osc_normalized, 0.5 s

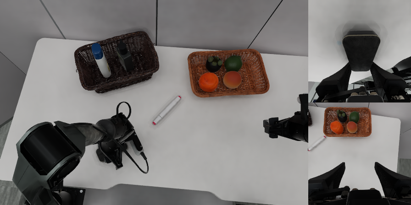R 280 -330 210, 41 7 -91, 16 -99 0, 83. L 174 207 16, -23 36 -91, -84 -55 -1, 50. Camera 69 21 855, 35 3 -94, 9 -100 0

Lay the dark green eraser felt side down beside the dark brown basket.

[0.156, 0.436, 0.055, 0.549, 0.099, -0.284, -0.68, 0.169, -0.093, 0.478, -0.394, -0.237, -0.267, 0.87]
